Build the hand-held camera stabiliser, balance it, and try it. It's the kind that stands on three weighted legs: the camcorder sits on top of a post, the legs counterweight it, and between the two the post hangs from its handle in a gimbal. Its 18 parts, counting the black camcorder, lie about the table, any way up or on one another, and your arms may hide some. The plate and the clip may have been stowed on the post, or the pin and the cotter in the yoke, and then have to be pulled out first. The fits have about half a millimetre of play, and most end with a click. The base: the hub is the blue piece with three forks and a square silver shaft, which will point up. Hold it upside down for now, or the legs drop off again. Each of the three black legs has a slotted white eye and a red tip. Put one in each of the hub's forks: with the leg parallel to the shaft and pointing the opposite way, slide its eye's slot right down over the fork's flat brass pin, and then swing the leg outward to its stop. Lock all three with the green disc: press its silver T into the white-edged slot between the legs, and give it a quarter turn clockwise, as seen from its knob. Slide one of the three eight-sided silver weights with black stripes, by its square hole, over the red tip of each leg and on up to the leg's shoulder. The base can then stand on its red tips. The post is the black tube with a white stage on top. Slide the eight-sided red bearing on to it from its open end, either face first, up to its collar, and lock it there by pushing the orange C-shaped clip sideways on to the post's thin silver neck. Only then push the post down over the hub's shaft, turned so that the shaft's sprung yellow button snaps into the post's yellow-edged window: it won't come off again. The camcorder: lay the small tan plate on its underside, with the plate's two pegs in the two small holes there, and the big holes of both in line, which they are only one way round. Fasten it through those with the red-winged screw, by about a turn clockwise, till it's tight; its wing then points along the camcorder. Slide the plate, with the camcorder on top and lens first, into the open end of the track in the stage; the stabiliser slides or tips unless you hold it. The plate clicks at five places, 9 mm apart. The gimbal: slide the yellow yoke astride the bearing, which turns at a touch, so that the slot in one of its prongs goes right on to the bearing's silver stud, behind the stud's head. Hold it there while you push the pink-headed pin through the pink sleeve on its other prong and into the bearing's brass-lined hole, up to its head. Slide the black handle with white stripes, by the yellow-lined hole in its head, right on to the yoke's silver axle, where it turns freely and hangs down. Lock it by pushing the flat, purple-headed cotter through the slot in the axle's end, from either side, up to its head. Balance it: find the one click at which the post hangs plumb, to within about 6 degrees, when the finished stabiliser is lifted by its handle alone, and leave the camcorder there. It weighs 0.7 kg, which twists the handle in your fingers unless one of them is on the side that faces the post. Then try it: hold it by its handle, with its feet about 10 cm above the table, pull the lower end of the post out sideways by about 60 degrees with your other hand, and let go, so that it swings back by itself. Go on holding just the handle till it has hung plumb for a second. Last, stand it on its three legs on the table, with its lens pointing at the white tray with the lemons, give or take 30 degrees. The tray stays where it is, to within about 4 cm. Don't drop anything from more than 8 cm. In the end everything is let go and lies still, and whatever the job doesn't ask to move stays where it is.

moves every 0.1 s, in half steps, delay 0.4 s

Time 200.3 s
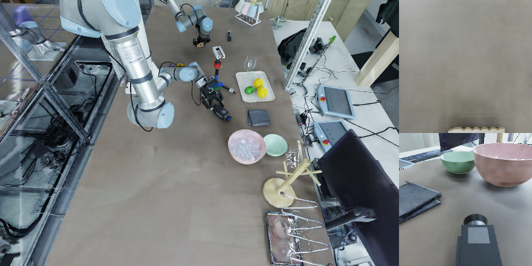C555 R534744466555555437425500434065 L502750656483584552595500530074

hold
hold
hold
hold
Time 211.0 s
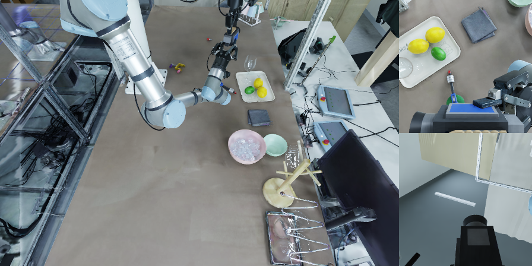C555 R542644503537448577411505546051 L543636503501600495453496412060

L498502500500500500513
L498502500500500500513
L498500500500500500513
L498500500500500500513
hold
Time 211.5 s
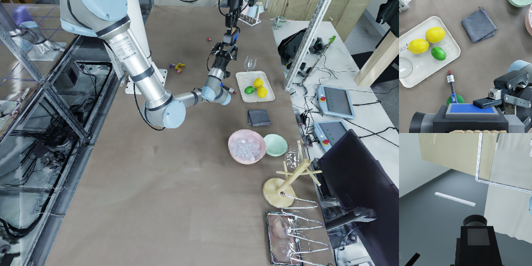C555 R542644503537448577411505546051 L543637503501600495453496412060

hold
hold
hold
hold
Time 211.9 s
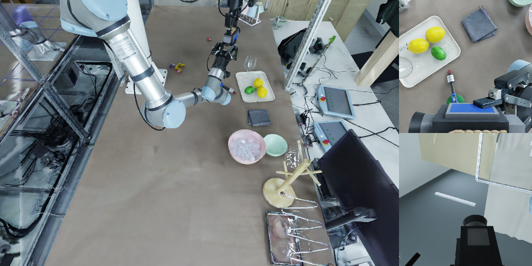C555 R542644503537448577411505546051 L542637503501600495453496412073

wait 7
L500482500
L500462500
L500436502
L500410502
L493410518500500498460
L486416535500498496460
L476440558500498494460
L469462576499496492490
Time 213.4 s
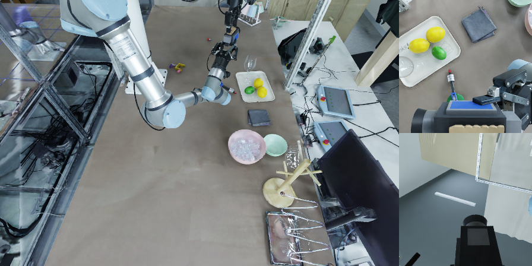C555 R542644503537448577411505546051 L542634503501600496453497412073

R499494482505504492490 L462504601499494488464
R496488466511506483490 L458538619499492486479
R493482448518508475490 L453570635499492484493
R492480438522510471490 L447594644499492482500
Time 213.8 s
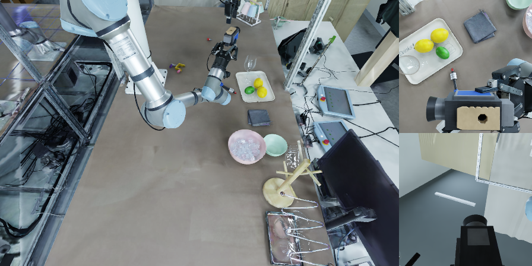C555 R542644503537448577411505546051 L540623508502600496454497411051

R492478434526510468490 L446606652499492482500
R490478431526512468490 L444612656499492480500
R493482446520508475490 L444614660499490480500
R494488462515506483490 L444612664499490480500
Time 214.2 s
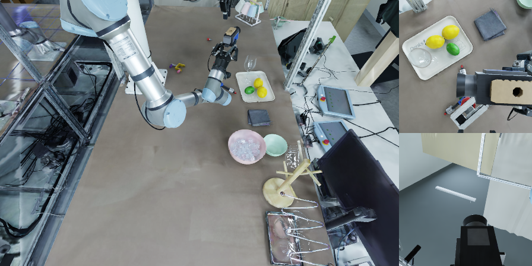C555 R541643499535442573413509549051 L535629522509600496457500410030

R497494478509504489490 L445610666497490480500
R499496488506502496490 L445606668497490478500
R500498494 L445604668497490478500
L445602670499488478500
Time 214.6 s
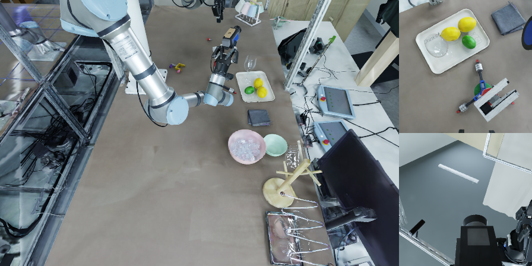C555 R540640492530431566417514553051 L528643541517598496460503408030

L447600670499488478500
L449600670498488476500
L451600670498488476500
L453602669498488476500
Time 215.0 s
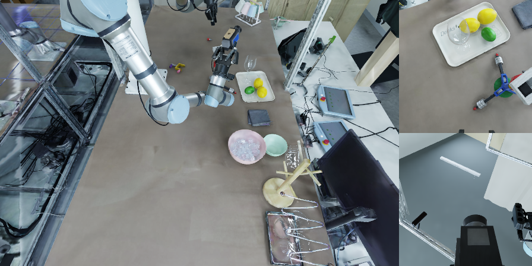C555 R540640490530429564417515554051 L522656562526597496464505407030

L455602669498488476500
L457602669498488476500
L459604669496488474500
L461604667496488474500
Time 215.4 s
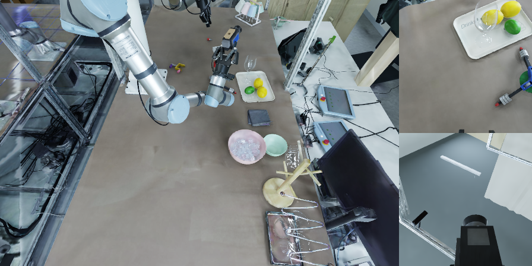C555 R540640490530429564417514554051 L516669582535594497470509405030

L463606667496488474500
L464608665498488474500
L468610664498488472500
L471612666498488472500
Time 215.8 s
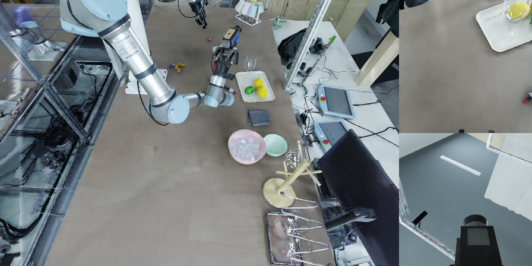C555 R540640490530429564417514554051 L511683603545589499476511404030

L475618666498486472500
L477620666498486472500
L481622666498486472500
L483624665498486470500
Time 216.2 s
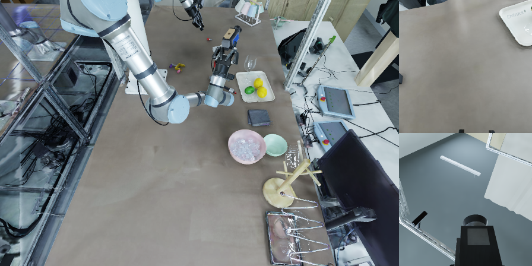C555 R540640490530429564417514554051 L507697623554584501482512402030

L487626665498486470500
L490628663498486470500
L494630659498486470500
L498630654498486470500
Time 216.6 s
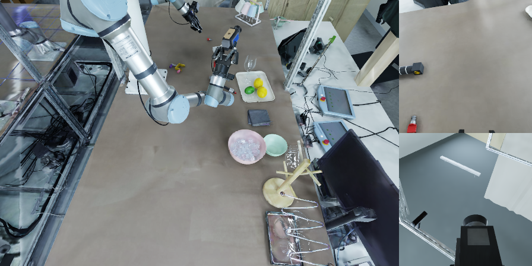C555 R540640490530429564417514554051 L504712642564577504490513401030

L505620638498488472500
L508610622498488474500
L508580586499492480500
L505552552497494486500
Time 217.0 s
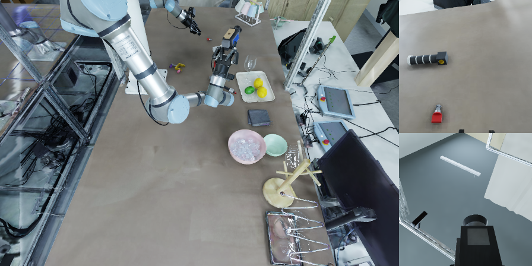C555 R540640490530429564417514554051 L503727661573568508497514401030

L504530526497498492500
L503514512
L502508504
L502504500
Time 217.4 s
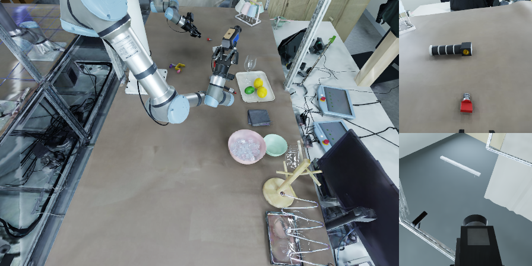C555 R540640490530429564417514554051 L504739675579561511503513401030

hold
hold
hold
hold
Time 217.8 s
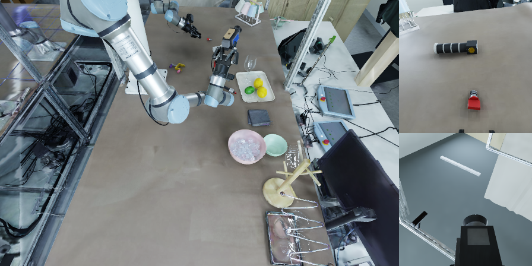C555 R540640490530429564417514554051 L504741677580560510504513401030

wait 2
L532504502
L567512506498498500500
L585520507
L593528510
L587532508
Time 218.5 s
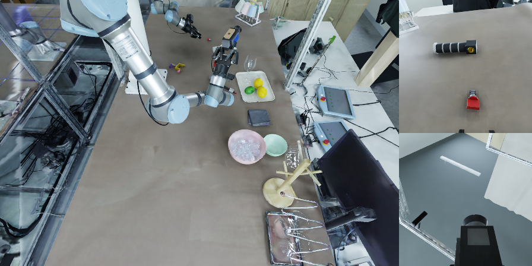C555 R540640490530429564417514554051 L505741676580560510504512401030

L577536509498500498500
L555530507
L536520504
L520512503
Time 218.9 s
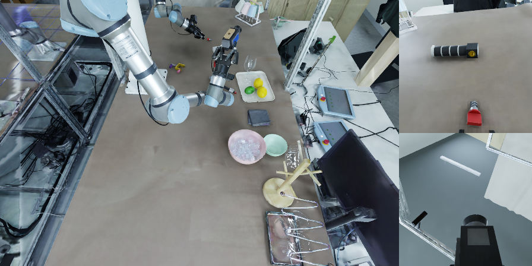C555 R540640490530429564417514554051 L514744677580560510504512401030

L510506501
L504504502
hold
hold
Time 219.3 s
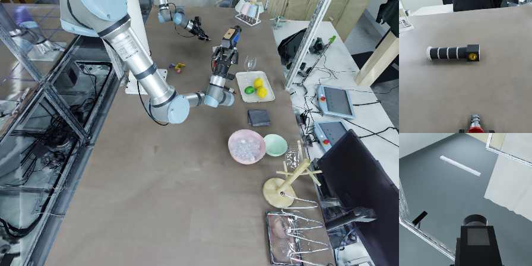C555 R540640490530429564417514554051 L521747678580559510504511401030

hold
hold
hold
L498500500500500500470
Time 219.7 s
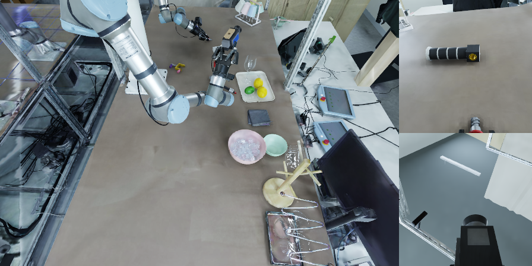C555 R540640490530429564417514554051 L521747678580559510504511401030

L498500500500500500470
L498500500500500500470
hold
L500500500500500500477
L500498500500500500481
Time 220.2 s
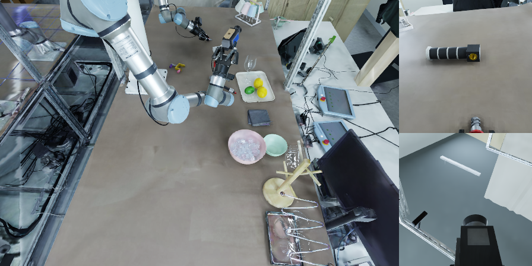C555 R540640490530429564417514554051 L521748678580559510504511401030

L500498500500500500481
L500498500500500500481
hold
hold
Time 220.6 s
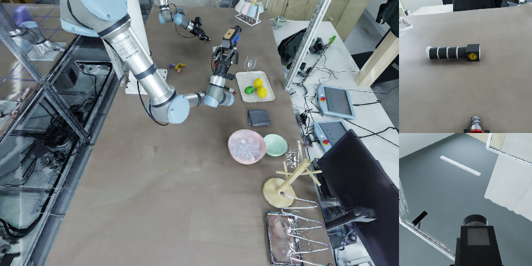C555 R540640490530429564417514554051 L521747678580559510504511401020

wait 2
L502476500
L502452500
L513418487498498500490
L523390477494494500490
L541370451488488501490
L558358430480482501490
L570350407474476502490
L579346389468470504490
L582342372464466504490
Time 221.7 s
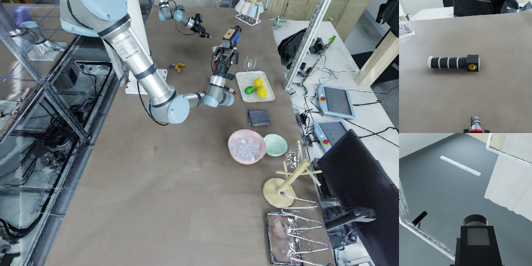C555 R540640490530429564417514554051 L523737676580559510506509401020

L583340362462464504490
L581338357460462503490
L579336353458460503490
L576336349456460503490
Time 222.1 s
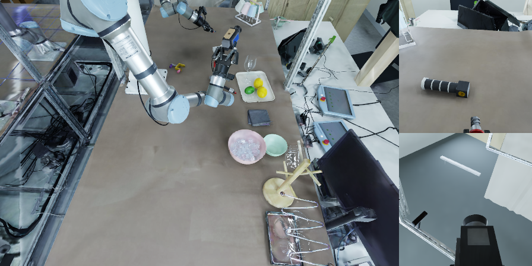C555 R540640490530429564417514554051 L531720665578562512516499401020

L572336347456460503490
L568338345454458503490
L566338343454458503490
L562340340454456503490
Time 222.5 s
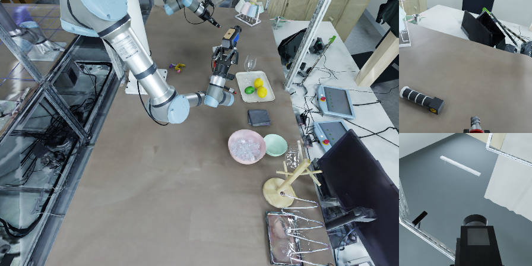C555 R540640490530429564417514554051 L541701647575565514532483407020

L558342338452456505490
L553344332452454505490
L549344330450454505490
L543348327450452505490
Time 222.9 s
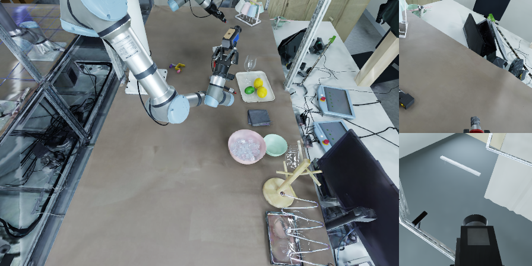C555 R540640490530429564417514554051 L550682628571569514548467419020

L539352323450452503490
L530356318448450503490
L526358314446450503490
L518364308444448506490
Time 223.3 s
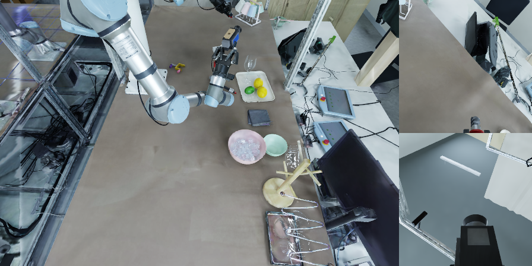C555 R540640490530429564417514554051 L556664608567573513562453437020

L511366305444446506490
L501374302442446506490
L495378298442444506490
L485386295440444506490
